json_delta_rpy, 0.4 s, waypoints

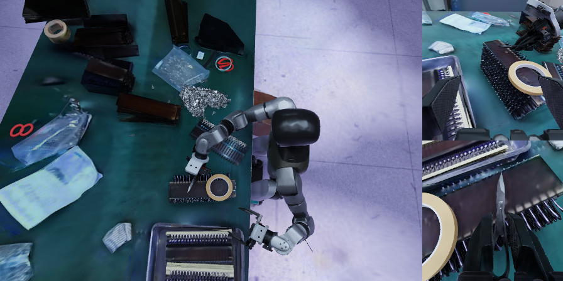R 331 141 163, 20 73 -65, 95 -30 -5, 13. L 164 282 245, 89 -36 -27, -36 -93 7, 82. Camera 243 301 1208, 3 -30 -95, -100 -10 -1

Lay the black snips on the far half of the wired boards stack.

{"right": {"position": {"x": 12.5, "y": 26.9, "z": -18.1}, "rotation": {"roll": -0.4, "pitch": -1.7, "yaw": 0.3}, "grip": 0.00}}
